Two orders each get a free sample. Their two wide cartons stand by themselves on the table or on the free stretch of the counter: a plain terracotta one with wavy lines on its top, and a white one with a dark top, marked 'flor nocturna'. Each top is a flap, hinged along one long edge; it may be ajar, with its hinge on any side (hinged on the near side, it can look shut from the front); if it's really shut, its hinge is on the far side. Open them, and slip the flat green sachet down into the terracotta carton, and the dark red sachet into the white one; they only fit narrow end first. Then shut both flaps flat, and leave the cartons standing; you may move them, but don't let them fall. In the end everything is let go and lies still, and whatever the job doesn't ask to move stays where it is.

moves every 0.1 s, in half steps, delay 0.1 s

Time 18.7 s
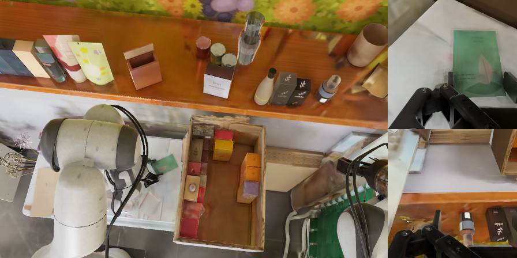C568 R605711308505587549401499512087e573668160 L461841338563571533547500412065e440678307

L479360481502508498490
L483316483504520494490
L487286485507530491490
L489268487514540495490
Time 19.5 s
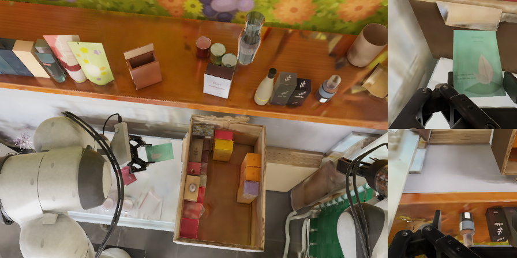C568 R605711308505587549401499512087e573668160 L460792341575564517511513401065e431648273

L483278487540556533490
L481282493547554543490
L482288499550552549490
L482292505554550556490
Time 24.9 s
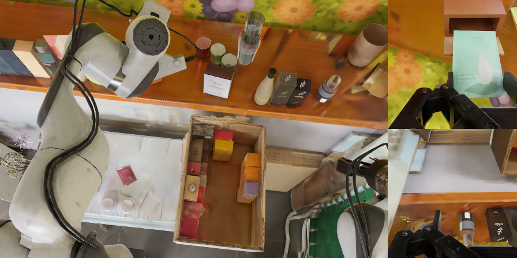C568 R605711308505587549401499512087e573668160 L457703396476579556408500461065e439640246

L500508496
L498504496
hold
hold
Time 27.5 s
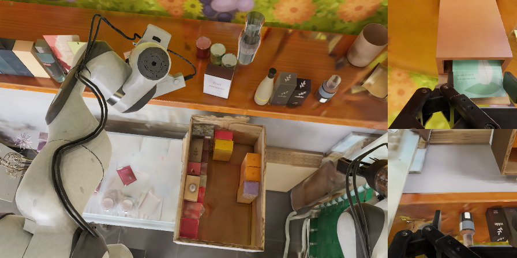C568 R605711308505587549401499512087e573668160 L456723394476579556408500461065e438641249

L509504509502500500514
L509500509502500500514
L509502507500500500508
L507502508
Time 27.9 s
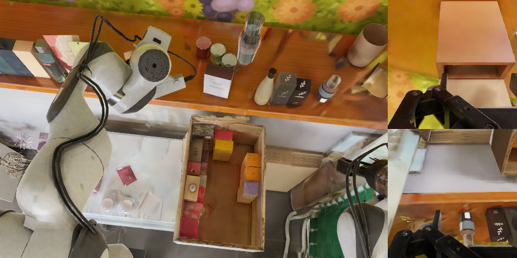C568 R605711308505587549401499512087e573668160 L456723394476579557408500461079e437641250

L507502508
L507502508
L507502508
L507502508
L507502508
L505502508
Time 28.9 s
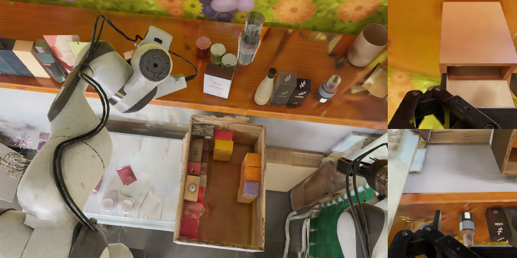C568 R605711308505587549401499512087e573668160 L457724395476579556408500461079e437641251

hold
hold
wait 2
L500466500498500500491
L498434502496500498491
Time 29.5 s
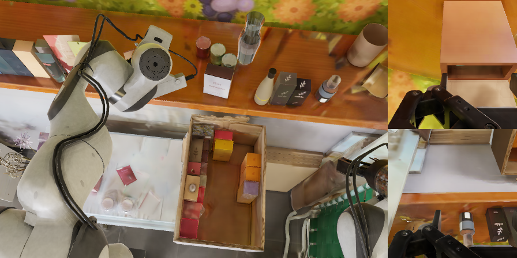C568 R605711308505587549401499512087e573668160 L457722396477579557408501461074e437641251

L496400502492500499483
L496378500490500497490
L485404521492500499476
L477440542492502499485
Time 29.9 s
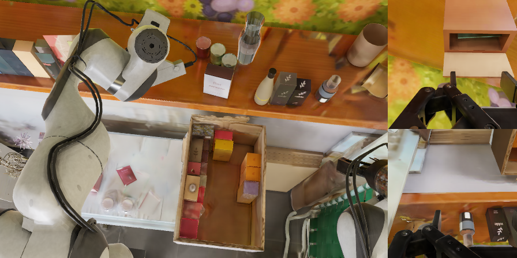C568 R605711308505587549401499512087e573668160 L455708399476580555408501460058e437641252

L475496548492502499478
L480538552492504497489
L492562533492504497492
L501568512494504498500
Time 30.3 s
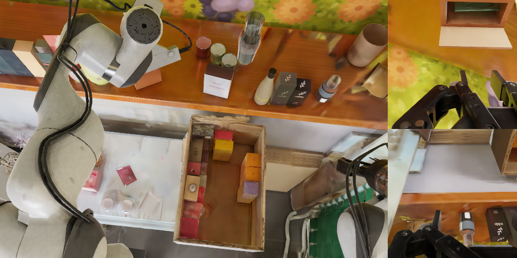C568 R605711308505587549401499512087e573668160 L452709404476581553409500459035e436642255

L513544489
L520522467
L527510450
L528504438
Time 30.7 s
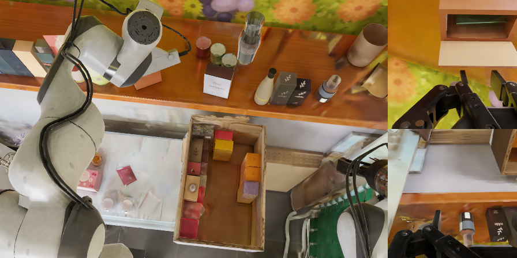C568 R605711308505587549401499512087e573668160 L454715404477583552408500460036e435642258

L525508432
L521514430
L514526439
L510538447
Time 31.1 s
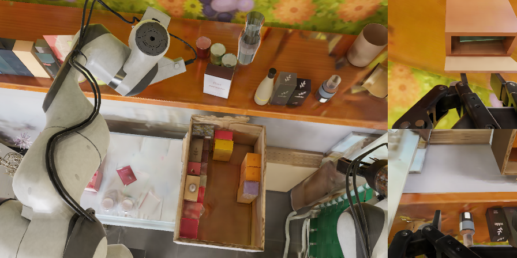C568 R605711308505587549401499512087e573668160 L457717398477582552408499460036e437641254

L505546460
L502550470
L500536476
L501522480
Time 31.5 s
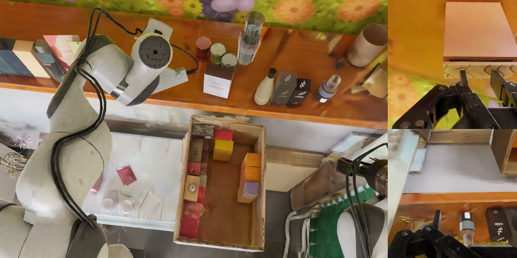C568 R605711308505587549401499512087e573668160 L457723395477582552408500460036e437641253

L501512484
L501512484
L501512484
L501512484
L501512484
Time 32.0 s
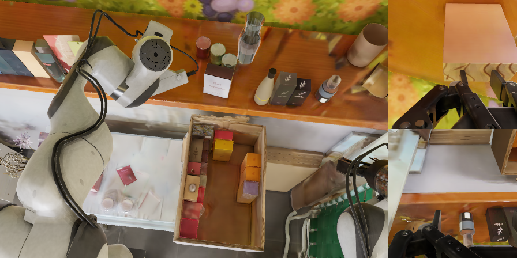C568 R605711308505587549401499512087e573668160 L458723395477582553408500460036e437641252

L499512484
L499512484
L497512486
L497512486
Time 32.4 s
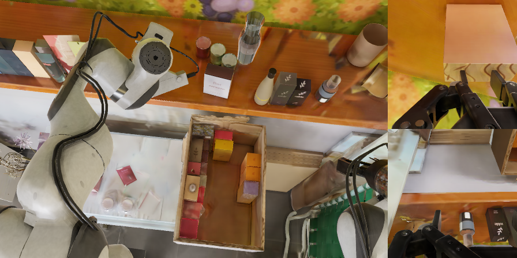C568 R605711308505587549401499512087e573668160 L458723394478581554408500461036e437641252

L497512488
L497512490
L495512490
L495512490
L495482490
L495450490
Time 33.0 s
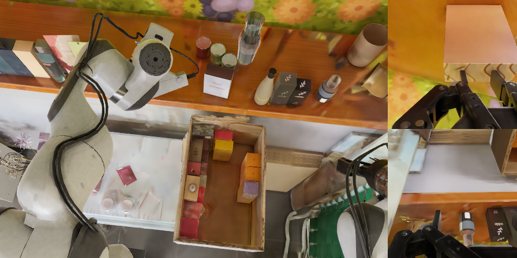C568 R605711308505587549401499512087e573668160 L458723394478581554408501461036e438641251

L525428486485488487507
L553406480472478474507
L593418479457466457515
L623442481446458444510
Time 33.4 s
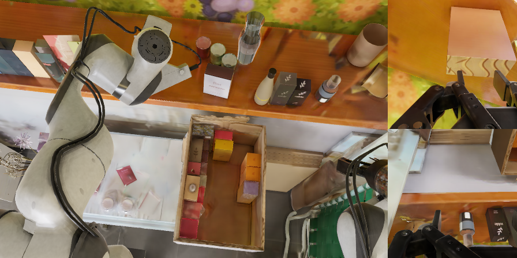C568 R605711308505587549401499512087e573668160 L464713390482589541415507448049e438641253

L643472488439454434518
L654494499435450428510
L657502505432448425517
L659500507432448425509
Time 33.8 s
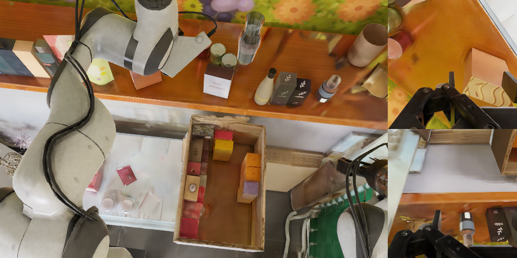C568 R605711308505587549401499512087e573668160 L483713386507599512437514423068e436644264

L659492503432448425518
L660486499434450424510
L652502495443458434514
L644518494452464441505
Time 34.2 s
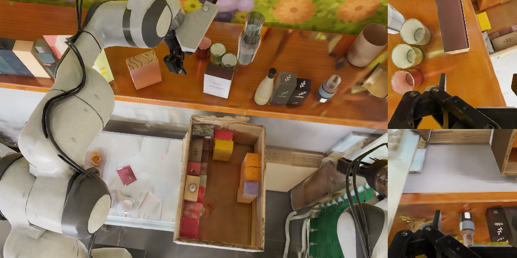C568 R605711308505587549401499512087e573668160 L501715385538592492463507408083e435649277

L616536494467478460505
L592546499482488473500
L560528502493496484500
L540506501497500490500
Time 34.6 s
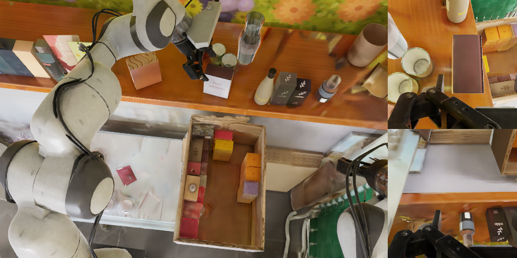C568 R605711308505587549401499512087e573668160 L514725384552584483472497404088e435653284

L524484502501500492500
L518474505501500492500
L516474505503500492500
L516474505503502492500
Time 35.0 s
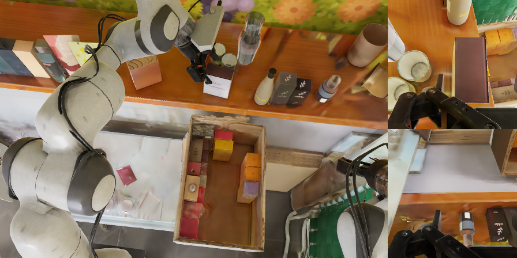C568 R605711308505587549401499512087e573668160 L515726384552583483473497404088e435654285

L516474505503502492500
L516474503503502492500
L516474503503502492500
L516474503503502492500
L516476503504502494500
L514476503504502494500
L512478503504502494500
L512478503504502494500
L510478503504502496500
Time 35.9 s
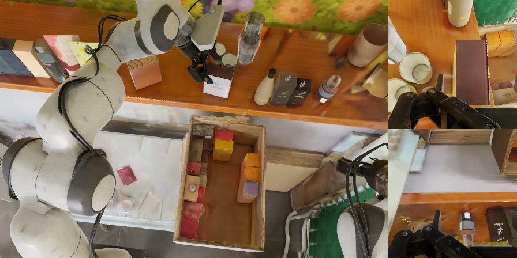C568 R605711308505587549401499512087e573668160 L516725384553583483474497404088e435654285

L510480501504504496500
L510480501504504496500
L510480501504504496500
L510480501504504496500
L510480501504504496500
L508482501
L504486502
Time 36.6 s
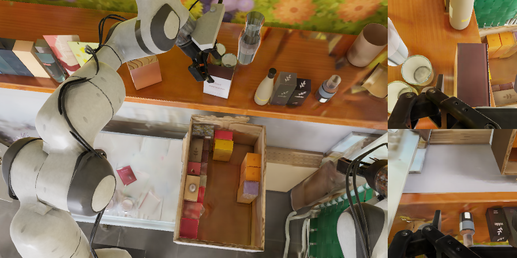C568 R605711308505587549401499512087e573668160 L517723384554582484473499404088e436654285

L500494500
hold
hold
hold
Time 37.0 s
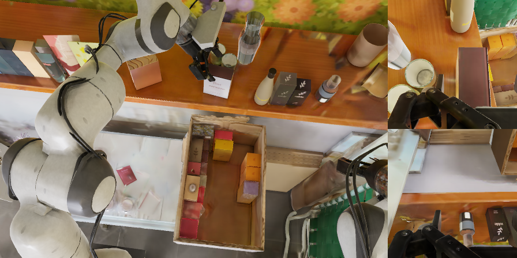C568 R605711308505587549401499512087e573668160 L517722384555582484472500404088e436654284

L498506500498500500487
L498510502498500500487
L498514504498500500476
L498518506498500500487
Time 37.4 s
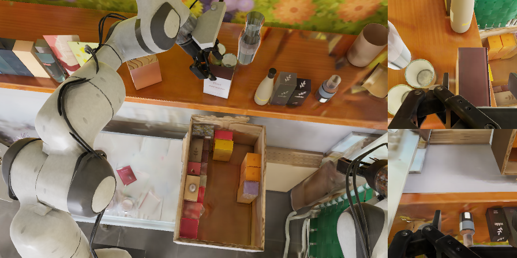C568 R605711308505587549401499512087e573668160 L517722384555582484472500404069e436654285

L498518506498500500488
L498518506
L498516504
L498514504
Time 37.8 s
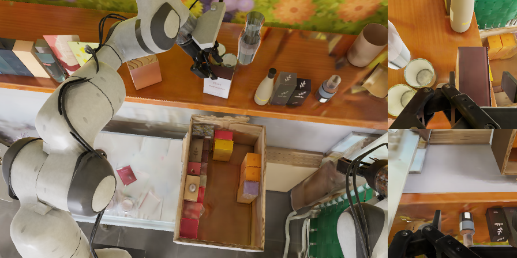C568 R605711308505587549401499512087e573668160 L517723384555582483472499404062e436654285

L498512504
L500508504
L500508504
L502506504
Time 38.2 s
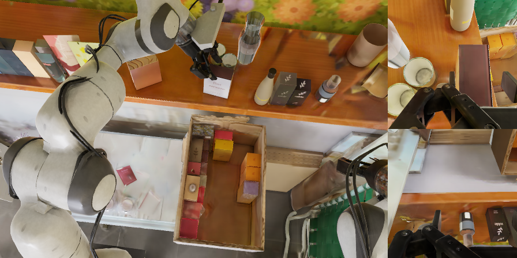C568 R605711308505587549401499512087e573668160 L517724384555582483472499404062e436654285

L502504504
L502504504
L500504504
L500504504
L500504504
L500502504
L500502504
L502502504
hold
hold
hold
L500500504
L500500504
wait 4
L502500502500500500460
L500498502500500500460
